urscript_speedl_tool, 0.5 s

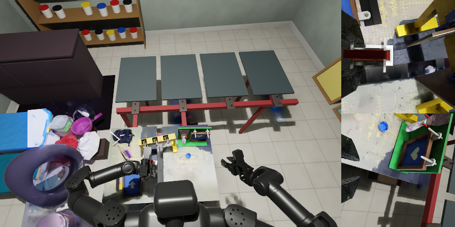R 340 1119 262, -19 82 54, 94 0 33, 29. L -168 1234 238, 2 97 23, 100 0 -9, 43. Camera 1351, -2 88 48, 100 2 0

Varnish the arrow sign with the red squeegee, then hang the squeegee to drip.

speedl(in_tool([0.000, 0.000, 0.000, 0.00, 0.00, 0.00]), a=5) # right
rq_move(175) # right
speedl(in_tool([0.000, -0.001, 0.013, 0.00, 0.00, 0.00]), a=5) # left
rq_move(137) # left
